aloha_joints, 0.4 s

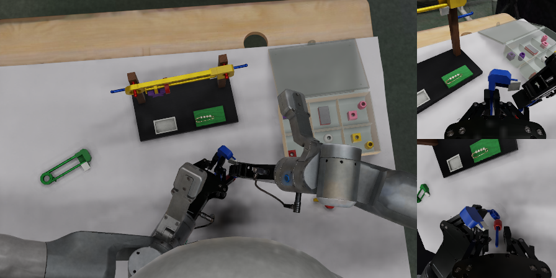R joints 25 55 -65 -124 128 15 -51, 269 -61 116, 17 49 -85, -15 -84 -52, 22. L joints -40 37 116 -110 -50 -20 55, 297 -22 100, 75 -54 -39, -55 -83 10, 5. Camera 133 11 1190, 19 -2 -98, -8 -100 0
[-0.693, 0.640, 2.021, -1.914, -0.875, -0.340, 0.961, 0.07, 0.438, 0.960, -1.137, -2.159, 2.240, 0.254, -0.887, 0.32]

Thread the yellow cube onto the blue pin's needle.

[-0.693, 0.640, 2.020, -1.914, -0.875, -0.341, 0.961, 0.00, 0.455, 1.005, -1.115, -2.194, 2.290, 0.272, -0.915, 0.31]
